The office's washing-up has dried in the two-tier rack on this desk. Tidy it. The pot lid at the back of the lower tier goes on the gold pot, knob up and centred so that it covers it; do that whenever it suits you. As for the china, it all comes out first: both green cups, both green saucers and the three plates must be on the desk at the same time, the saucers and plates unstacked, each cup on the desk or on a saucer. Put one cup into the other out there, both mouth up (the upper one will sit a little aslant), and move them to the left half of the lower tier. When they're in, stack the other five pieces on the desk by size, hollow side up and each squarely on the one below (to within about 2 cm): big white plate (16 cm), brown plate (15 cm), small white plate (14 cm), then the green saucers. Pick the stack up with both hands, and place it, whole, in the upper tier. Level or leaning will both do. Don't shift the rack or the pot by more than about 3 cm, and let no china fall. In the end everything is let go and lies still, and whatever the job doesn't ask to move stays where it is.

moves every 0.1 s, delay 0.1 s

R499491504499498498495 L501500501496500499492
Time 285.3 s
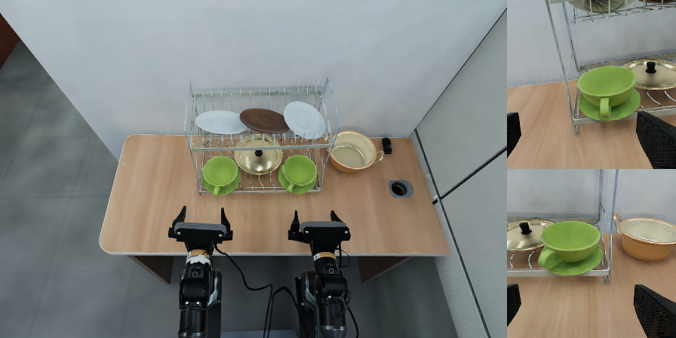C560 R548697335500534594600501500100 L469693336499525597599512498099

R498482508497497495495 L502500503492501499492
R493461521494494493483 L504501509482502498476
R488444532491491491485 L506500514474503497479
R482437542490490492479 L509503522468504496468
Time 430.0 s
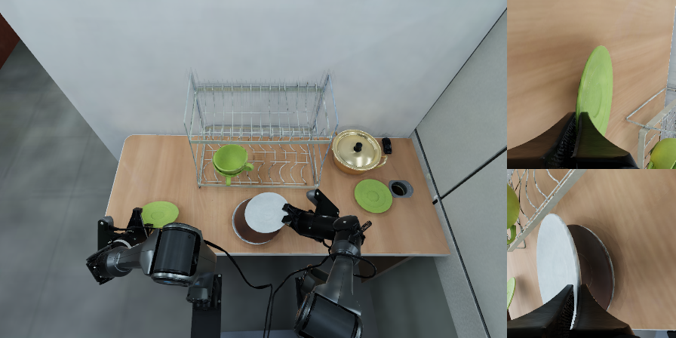C560 R526708333444572540566568468006 L427712329511574566509433573005

R486520500498498502494
R497515500
R501510500497502500494
R501508499497502500494
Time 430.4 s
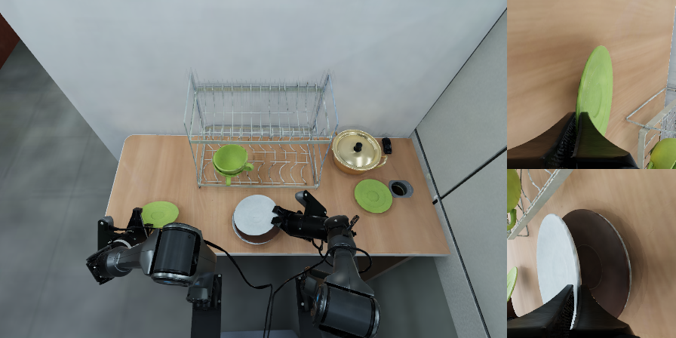C560 R520712334440570538565571472006 L427712329511574566509433573005

R501507498497502500494
R501507498497501500494
R501507498497501501494
R501505498
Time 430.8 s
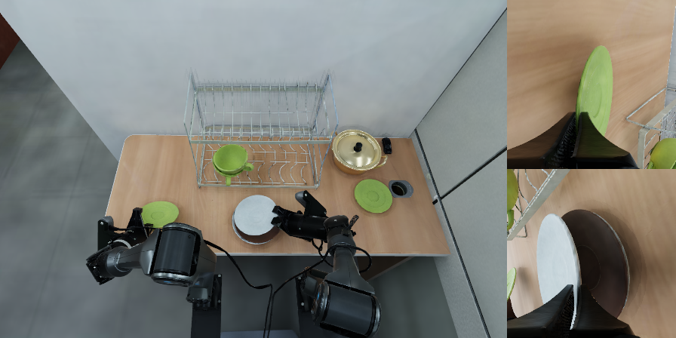C560 R520713334440571537565571471006 L427712329511574566509433573005

R501503499
hold
hold
hold
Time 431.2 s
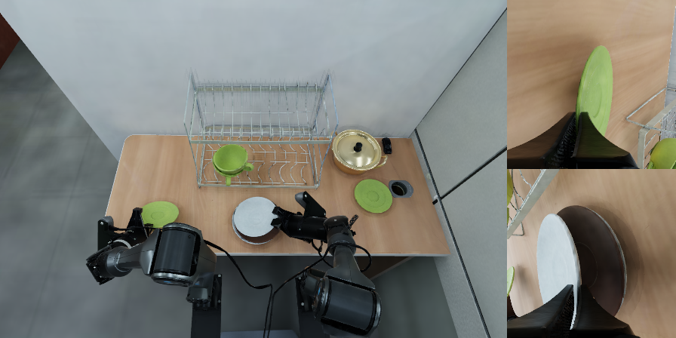C560 R520714333439571536564570469006 L427712329511574566509433573005

hold
hold
hold
R500503499
R501505498
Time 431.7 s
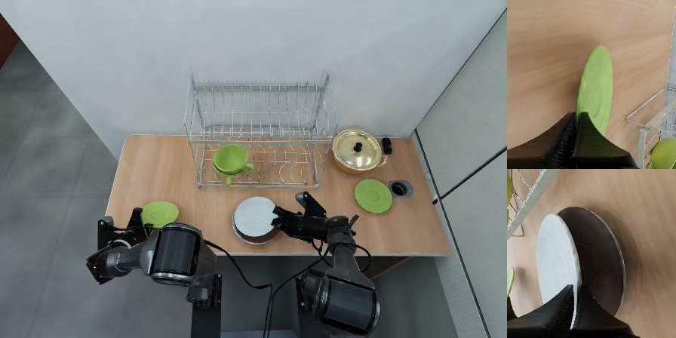C560 R520714334439571536564570469006 L427712329511574566509433573005

R502510497
R503513498
R503512499501500499509
R502509500
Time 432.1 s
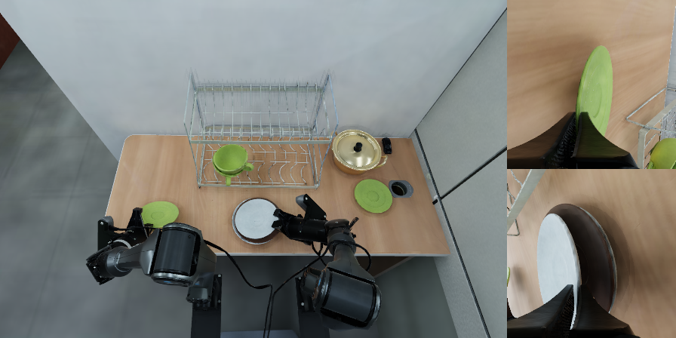C560 R521717333439571536564571469006 L427712329511574566509433573005

R502506499500500499514
R502505499500500499508
R501503499
R501502498
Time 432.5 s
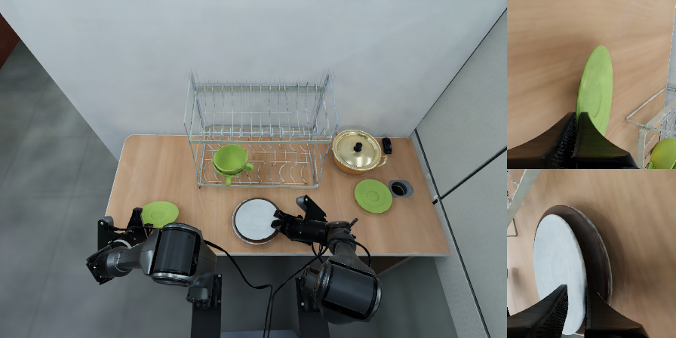C560 R521718333439570537564571470016 L427712329511574566509433573005

R500502498
R500502498
R500501498
R500501499499500499504
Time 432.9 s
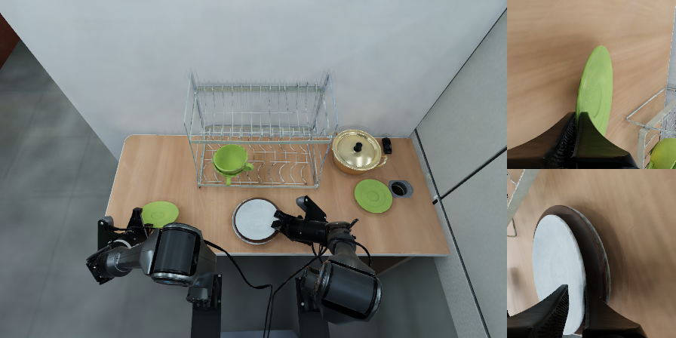C560 R521719333439570537564571470015 L427712329511574566509433573005

hold
hold
hold
hold
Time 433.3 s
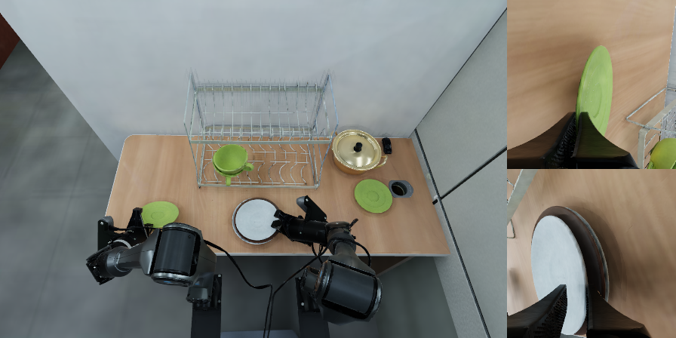C560 R521719333440571537564570468018 L427712329511574566509433573005

hold
hold
hold
hold
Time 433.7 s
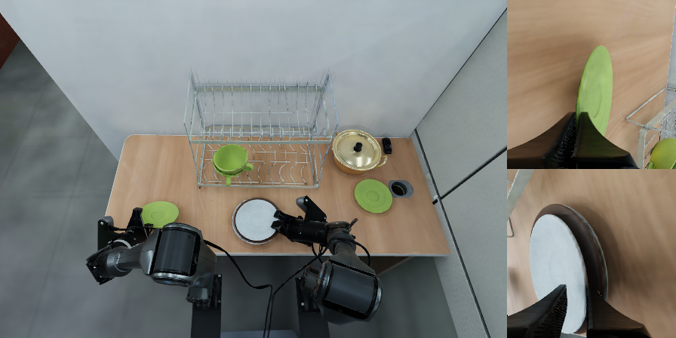C560 R521719333440571536564570468018 L427712329511574566509433573005

hold
R503497500
R505496498
R511490496 L503499501
R516484495501501501500 L505497502
R530485500499507498505 L522491506498501499495
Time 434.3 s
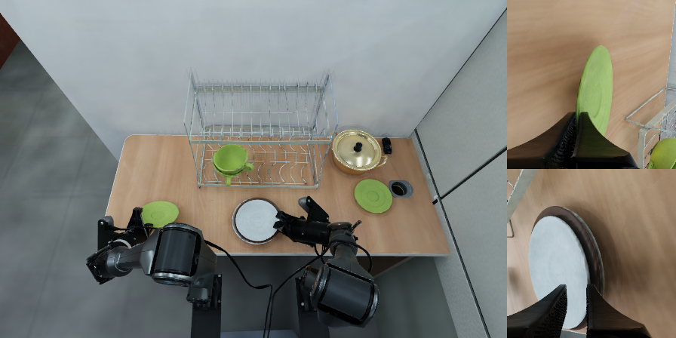C560 R524717332441571537564570469018 L427711330510574566510433573005

R541490505498513495505 L539486511497502499495
R557498513496522494500 L560483514496508500495
R567505519495528494500 L573482515495514501495
R574508521496533497500 L580483510494521503495
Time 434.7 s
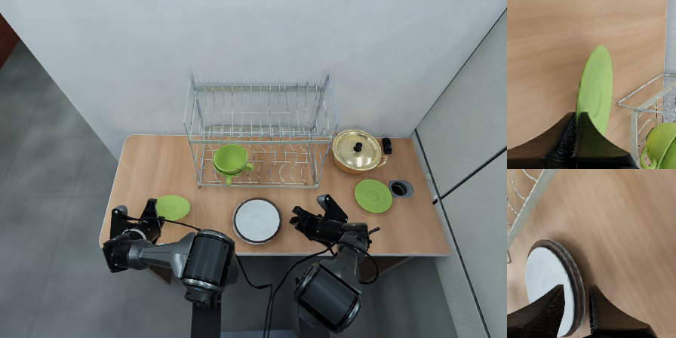C560 R538714335452575546562566457023 L439706334512576563517436575005

R578511522496536499500 L580485505493524504495
R580510518497538501500 L579489499495527502495
R582509515499539502500 L578492495497528500495
R583508510500539503500 L577496495497531498495
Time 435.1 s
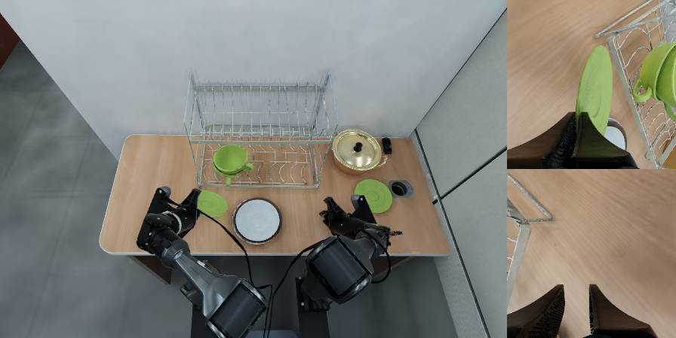C560 R560717340470578555544562436023 L463700336524580555540441570005

R584507507501539504500 L577500495496533497495
R582506503502538505500 L565508496496529497495
R580506500503537505500 L552513500497524499495
R563505498503529504500 L529515504499513500495
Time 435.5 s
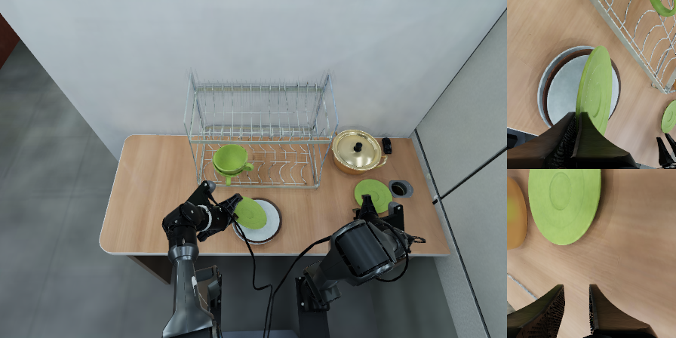C560 R590719342496577564507564424023 L493700332547582534566442549005

R548504498503522503500 L514515506500505500495
R527503498502512502500 L504510506
R514503498501507501500 L501506505
R506502498500503501500 L500503504
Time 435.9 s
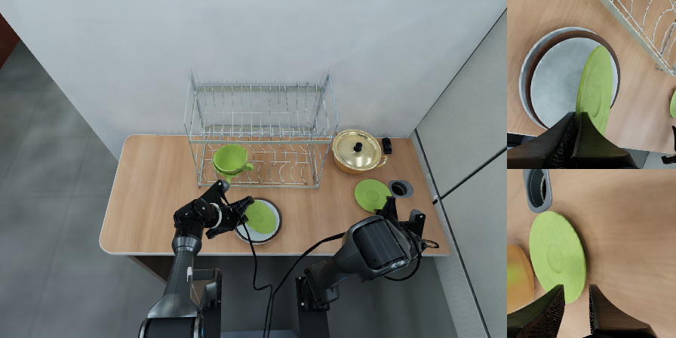C560 R603720342509575566489566426023 L498704332549582529570443543005

R504503498 L500503504
R504503498 L500503504
R504503498 L500502504
R503502499 L500502503
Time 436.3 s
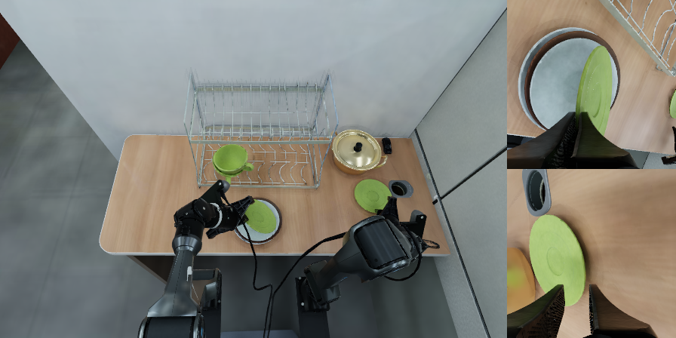C560 R604720342509575566488566426023 L498704333549582529570443543005

R502501499 L500501502
hold
hold
hold
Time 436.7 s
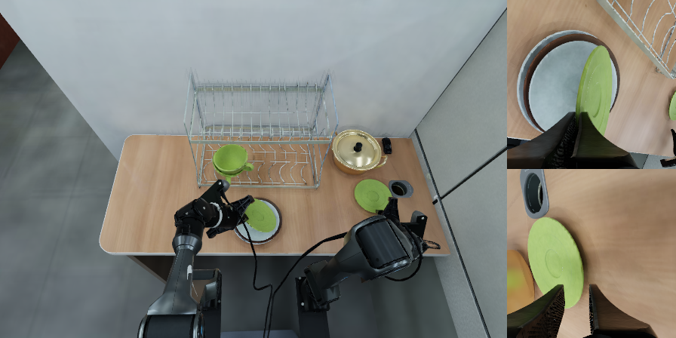C560 R605721342509575566487566426023 L498704333549582530569442543005

hold
R501504503 L499503501
R501508506 L499506502
R502514510 L496512501499499499496
R502517513 L494517500
R501515512 L492521497
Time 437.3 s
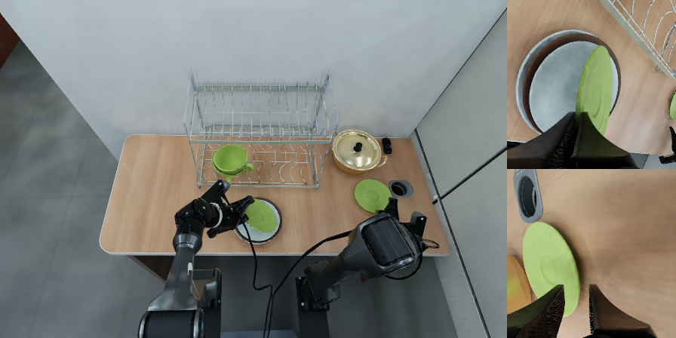C560 R606724343510575565485566426023 L498706334551581530569441543005

R500512510 L489525494
R500507511 L488528492
R500504513 L488531490497500503495
R499504512500499500495 L489529490497500504509
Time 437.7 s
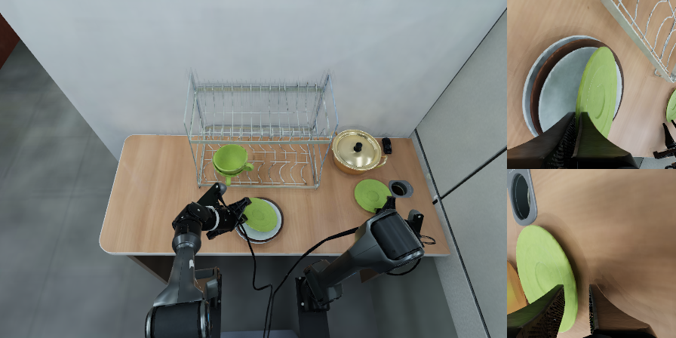C560 R607727346510575566486567427023 L497709334553578533566438542006

R498504511499499500495 L491525490496501504500
R497504507499499501487 L493519491496501503514
R497503504499499501489 L497510493497501502508
R497502502500499501488 L498505496499501501506
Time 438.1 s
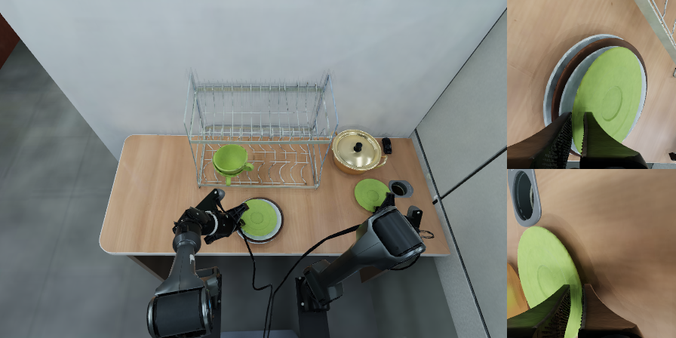C560 R607728349511575566486567427012 L495716333551581530568441544014

R496502502499499501489 L498503497
R496502501499499501490 L498502497
R496503501499499501490 L499502497
R496503500 L499502497
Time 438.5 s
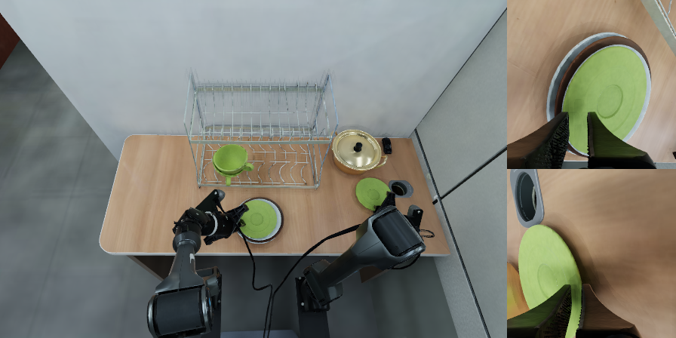C560 R608728350511574566486567427011 L495717332551581530568441543018

R496503500 L499502498
R497500500 L499501498
R497497499
R497487499
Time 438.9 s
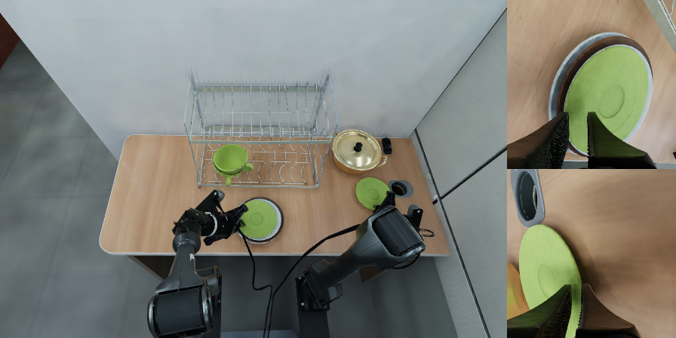C560 R607728350510574566486567427011 L494717332551581530568441544018

R497477500
R498466501
R500457502
R500460503502499499492
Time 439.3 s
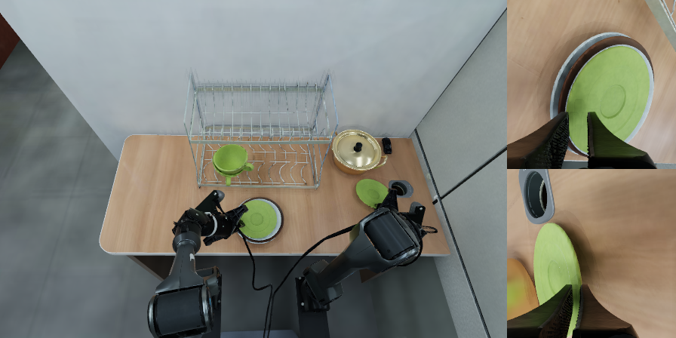C560 R607722350509576564485565425008 L494717332550581530568442544018

R499467503502499499493
R498477503502499499494
R499483503503499499495
R500487504503499499495
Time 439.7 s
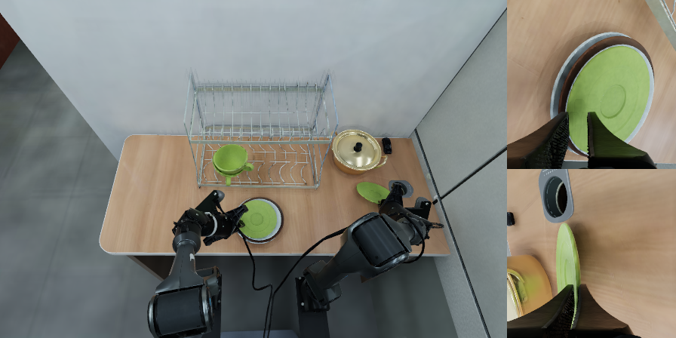C560 R607716350509577563484564425006 L494717332550581530568442544018

R500487504503499498495
R501487504503499498495
R501488503503499498495
R501490503502499498495
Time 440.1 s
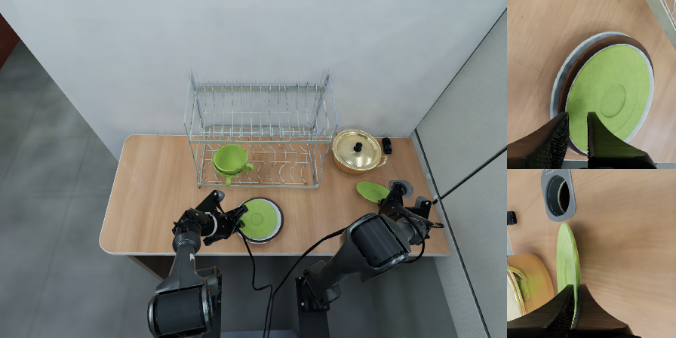C560 R606714350509576564485564425006 L494717332550581529568442544018

R501493502
R501496501
hold
hold
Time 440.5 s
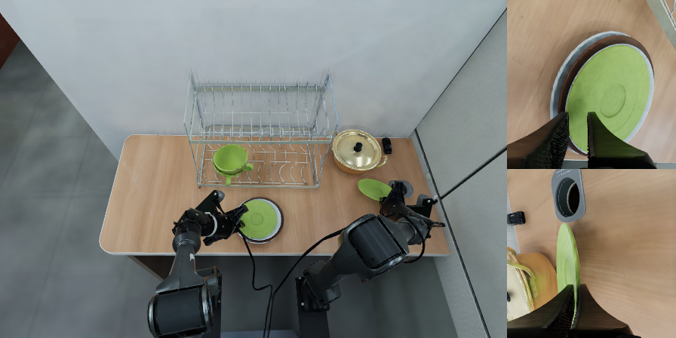C560 R607712351510575565486566426006 L494717332550581529568442544018

hold
R491497495501497501495 L498499499
R483494490502494502495 L495497498
R463488480504487503495 L489491495
R448485471505481504495 L484485493500501502500
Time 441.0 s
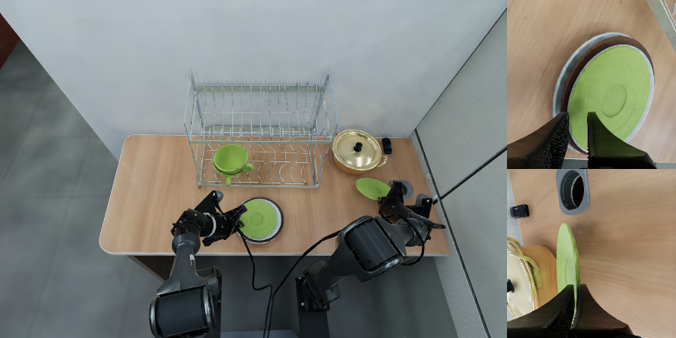C560 R604710349506574567489567427006 L493717331550581530568442545018

R434481469503475500495 L473480496500501508506
R427478471500471496495 L464477499500501513506
R423480479496470491495 L465482502499500514500
R422483484493471488495 L470487504499499513500
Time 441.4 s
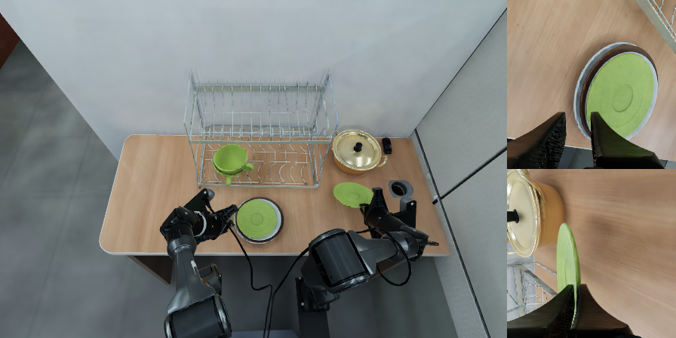C560 R586703342492572569507570429006 L486712330545584529572446544023

R420489491494471489495 L482493504500499508500
R420494495496472492495 L491496503500499504500
R421500495497471496495 L496497503
R421503494498471500495 L498497503
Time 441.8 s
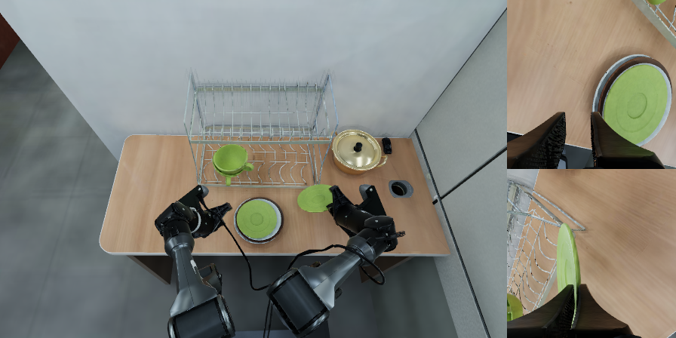C560 R557696339477578559546562436006 L479709330536589528578455544023

R423507491498471503495 L498497504
R425510490498472504495 L498497504
R438515491499478504495 L499498503
R450518493500483504495
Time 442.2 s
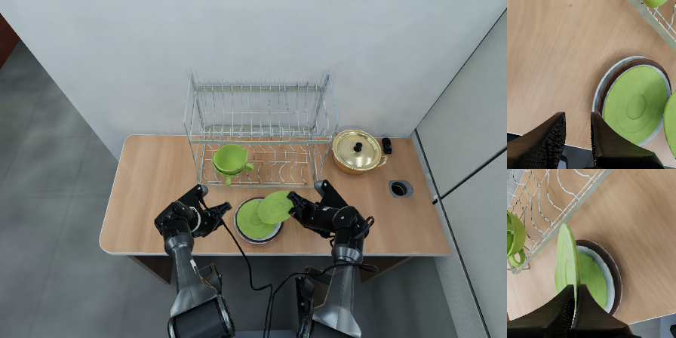C560 R529698335456578544565562456006 L479709330536589528578455544023

R471518498500491503495
R486516502500497502495
R497511504
R500507504
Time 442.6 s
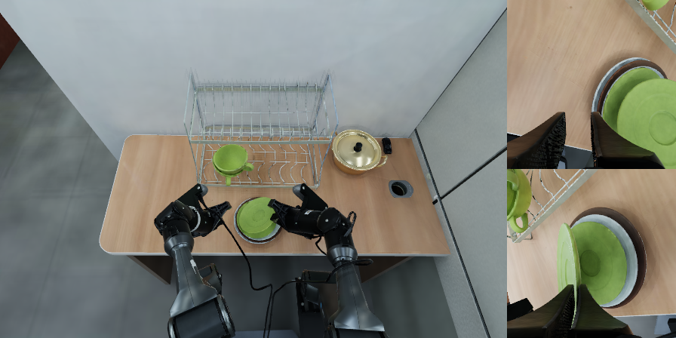C560 R519702333448577538569564466006 L478709331535589528577455545023

R500505504
R500505504
R501505503
R501505503
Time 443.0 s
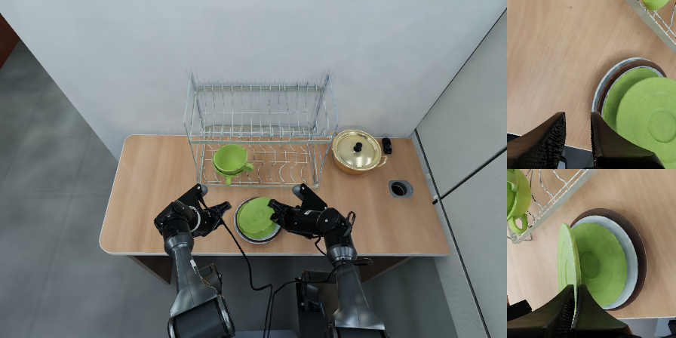C560 R519702333448576538569564466006 L478709331535589528577455545023

R501504502
R500502502
hold
hold
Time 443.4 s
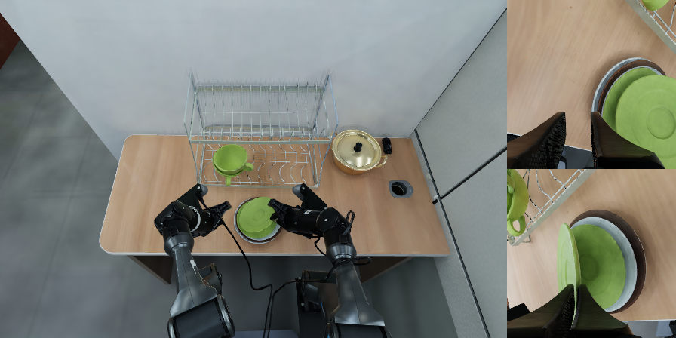C560 R519703334448577538568564465006 L478709331535589528577455545023

hold
hold
R499503500
R498506501
R500513500
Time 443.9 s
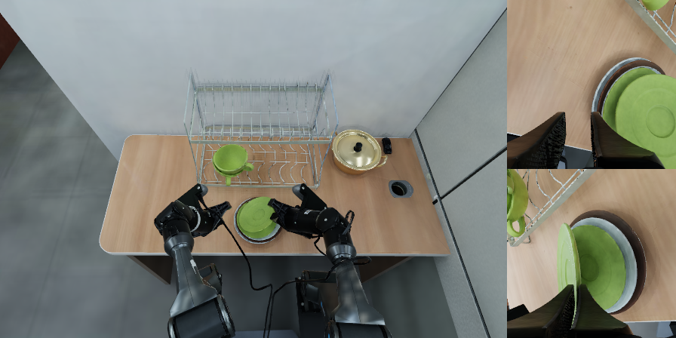C560 R519704334448577538568564464006 L478709331535589528577455545023

R503517499
R506520498
R509523496
R511527493
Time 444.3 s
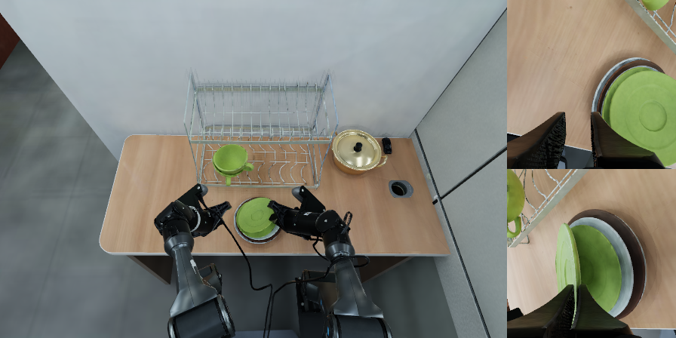C560 R518707334447575539567566465006 L478709331535589528577455545023

R513530491498500497495
R511529491497499496508
R509526491497499496500
R507520492497499496514
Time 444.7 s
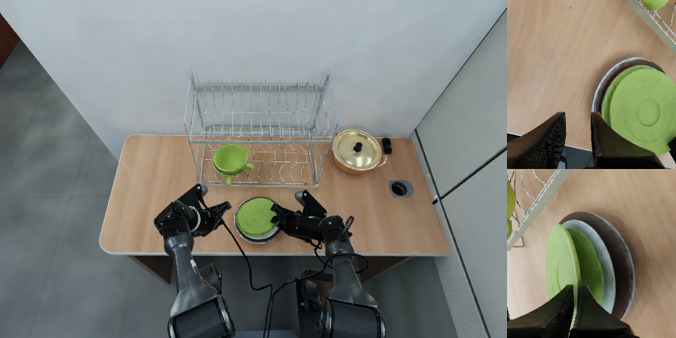C560 R520712335446573541565568465007 L478709331535589528577455545023

R504512494498499498507
R502505496499499499506
R501503497
R500503497
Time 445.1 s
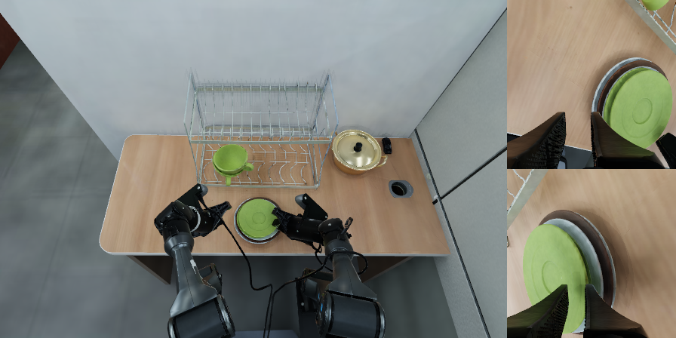C560 R522716333448576540567565464017 L478709331535589528577455545023

R500503496
R500502497
R500501498
hold
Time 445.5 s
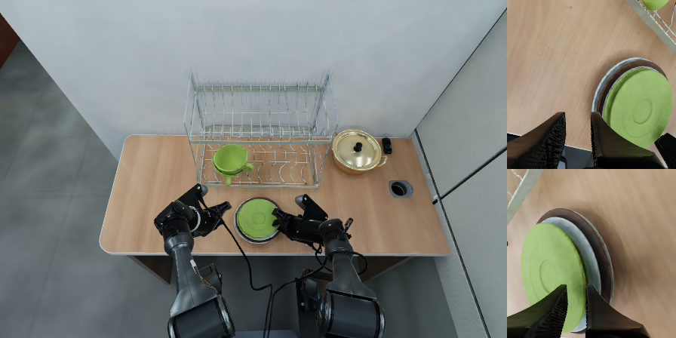C560 R522717333449576539567564464018 L478709331535589528577455545023

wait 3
R502499497 L504502503503504498509
R505497496 L508503506505507496509
R510491495501499500505 L515507512511514492527
R513485494502498500505 L520511518516518489523
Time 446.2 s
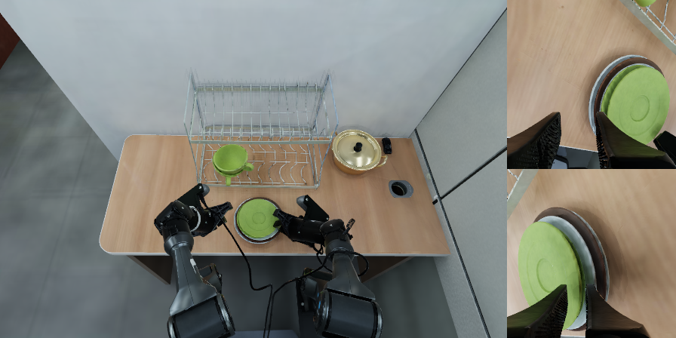C560 R524717332448577538567564462019 L480709331539587529579452538037

R512482503506491499524 L521513522520519489525
R509482512510485498523 L520513524522517489515
R505491525515480498533 L515511520518511492508
R501502533516477498523 L510508515513507494500
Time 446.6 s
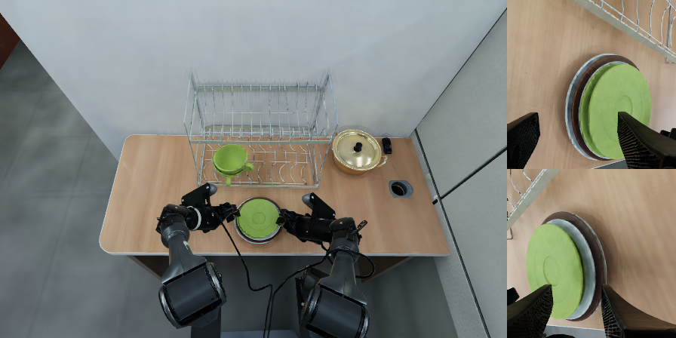C560 R527713333445575537571565473049 L487713338556575534577437511067

R499506530515481499514 L505504509507502497500
R501505526513487498505 L502503504504500499500
R501502517508493498500 L500502501
R501500511505497499500
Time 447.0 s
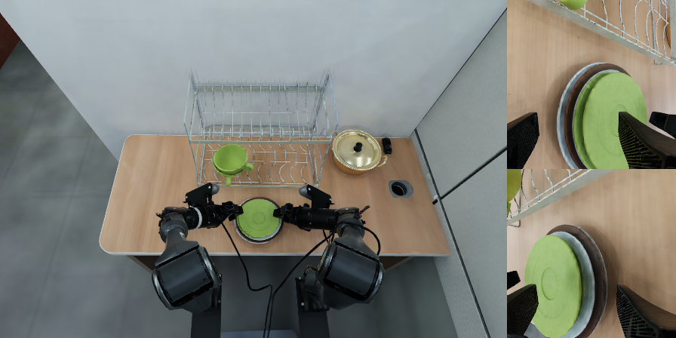C560 R527715340438571534574567496069 L489714341560570538575434502068

R501498507
R500498506
R500498506
R501498505
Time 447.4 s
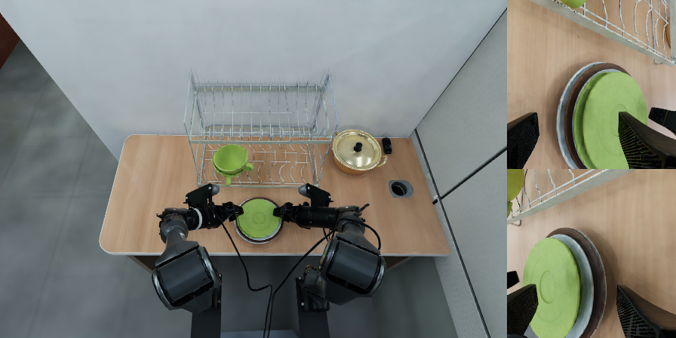C560 R527715341437570534574567500070 L489715341560570539575434502068

R501498504
R501499503
R500499502
hold
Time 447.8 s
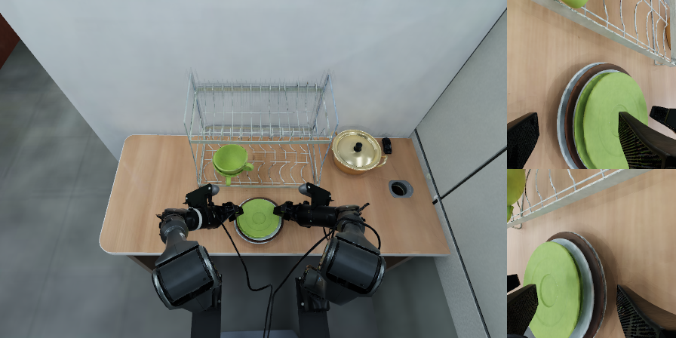C560 R527715342438570535575567500070 L489715341560570539575434503068

hold
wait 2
R498505501 L503504500
R496509501 L506509501499501499500
R493516501500501499500 L511515501
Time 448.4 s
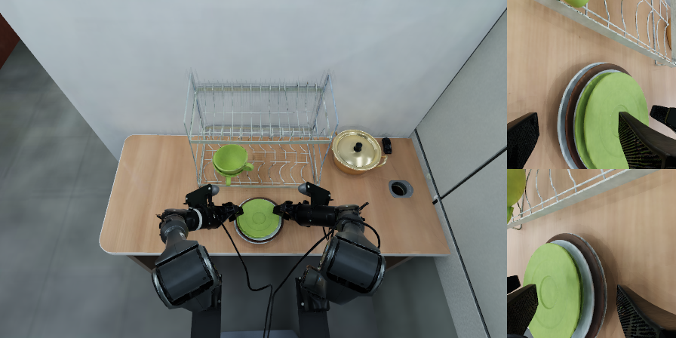C560 R527715343438570536575566500070 L489716341560570539575433503068

R490521499 L515519501
R488518497 L515516500
R488512497 L514511501
R487507497 L514505501
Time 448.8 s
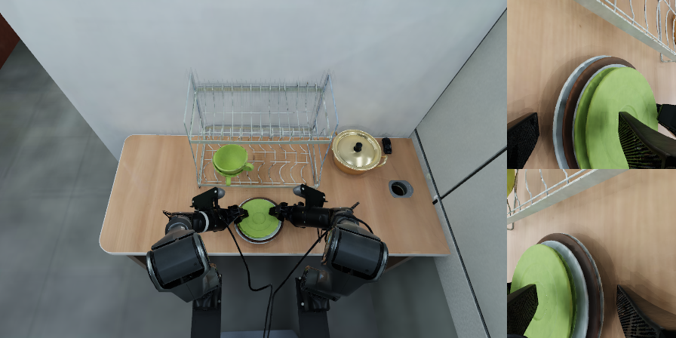C560 R524720344439570536575566500070 L493721341561569538574433504068

R487505496 L514501501
R491504496 L510500500
R494503495 L507500500
R499504496 L502501500
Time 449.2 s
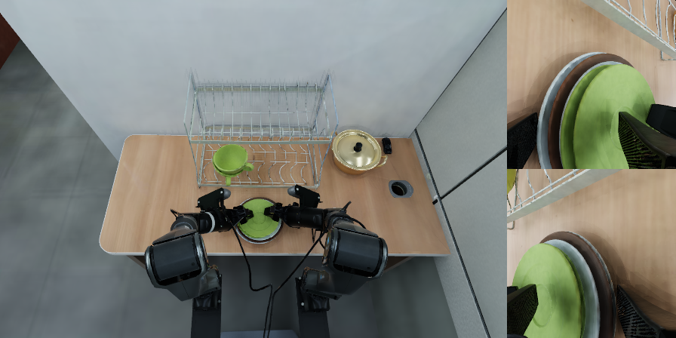C560 R520721344439570537575566500070 L497722341561570538574433503068

R501505495 L500502500
R503506495498499500496 L498502499
R503506495 L498502499
R502504496499500500486 L499501500500501500486
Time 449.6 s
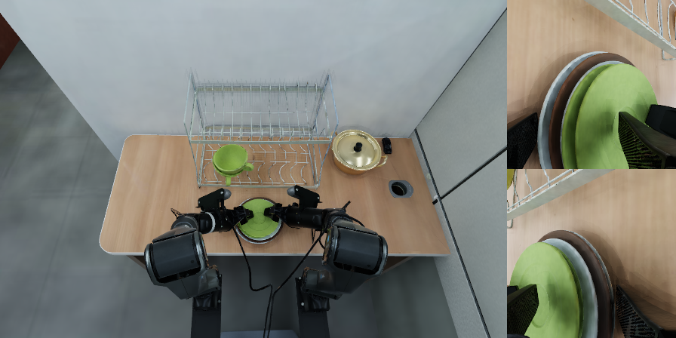C560 R521722344439570536576565500068 L496723341561570538575433503068

R501503496499499500488 L501500499500501500486
R500502495499499500494 L501499499500501499493
R500502496
R500502496
